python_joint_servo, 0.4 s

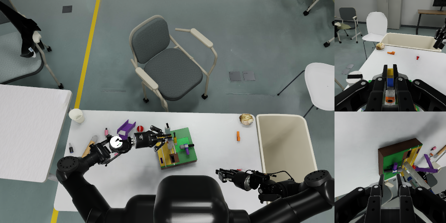R joints 85 -64 -59 118 -68 -22 10, 239 -215 202, 37 59 -72, -33 81 49, 24. L joints -56 36 -7 -81 -65 -15 30, 382 44 270, 26 -93 -25, -96 -27 0, 12. Camera 28 29 1372, 41 3 -91, 6 -100 0
right.servo_j([1.484, -1.122, -1.037, 2.057, -1.187, -0.378, 0.182])
right.gripper.move(0.024)
left.servo_j([-0.983, 0.632, -0.120, -1.406, -1.137, -0.270, 0.524])
left.gripper.move(0.012)

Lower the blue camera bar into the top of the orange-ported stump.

left.servo_j([-0.988, 0.609, -0.087, -1.369, -1.139, -0.306, 0.524])
left.gripper.move(0.000)
